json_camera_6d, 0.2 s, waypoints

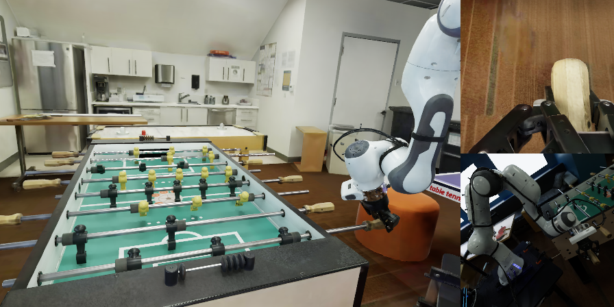R 524 243 925, 49 75 45, 34 32 -89, 35. Camera 500, 6 -97 -25
{"arm": {"position": [0.524, 0.243, 0.925], "rotation": [0.804, -0.587, 0.098, 0.339, 0.316, -0.886], "gripper": 0.035}}

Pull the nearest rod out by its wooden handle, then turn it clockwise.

{"arm": {"position": [0.536, 0.241, 0.927], "rotation": [0.706, -0.635, 0.313, 0.345, -0.077, -0.935], "gripper": 0.000}}
